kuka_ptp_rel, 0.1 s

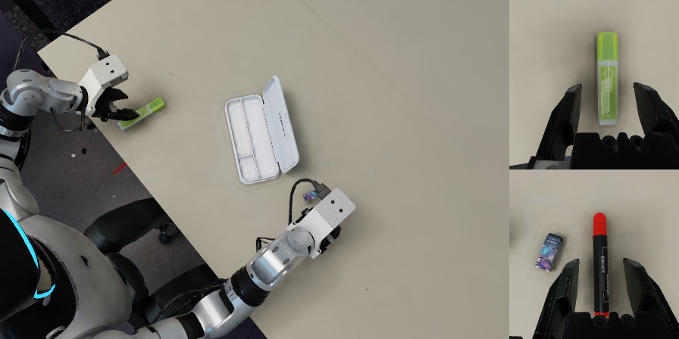R joints -55 -19 -4 21 15 74 -2, 430 -182 51, 68 0 -73, 6 -100 5, 43. L joints -5 58 33 -18 -79 91 11, 246 277 57, 55 -11 -83, -8 -99 8, 50. Camera 258 -165 857, 14 19 -97, 79 -62 -1

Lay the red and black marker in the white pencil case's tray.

R: PTP_REL {A1 0.35, A2 -0.31, A3 -0.19, A4 0.63, A5 0.30, A6 -0.78, A7 0.64}
R: GRIP(41.9)
L: PTP_REL {A1 0.20, A2 0.02, A3 -0.08, A4 -0.04, A5 0.25, A6 -0.22, A7 -0.27}
L: GRIP(49.4)
